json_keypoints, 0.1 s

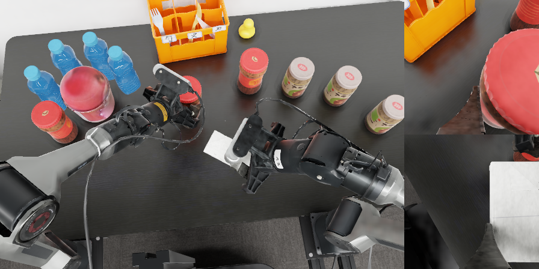R 148 -98 190, 29 44 -85, 83 -55 0, 49. L 329 7 100, 51 -47 -72, -67 -74 0, 68. Camera -46 -5 895, 34 -2 -94, -11 -99 -1
{"right": {"points": [113.4, -150.7, 291.6, 119.5, -78.7, 189.7, 177.3, -116.9, 189.8]}, "left": {"points": [267.4, 63.5, 186.7, 299.4, -25.3, 100.5, 358.7, 39.7, 100.4]}}

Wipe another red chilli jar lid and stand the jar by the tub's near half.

{"right": {"points": [129.6, -133.2, 300.4, 132.5, -70.0, 194.9, 180.3, -94.5, 195.3]}, "left": {"points": [200.5, 102.6, 192.9, 235.6, 13.4, 112.2, 287.7, 63.3, 111.9]}}
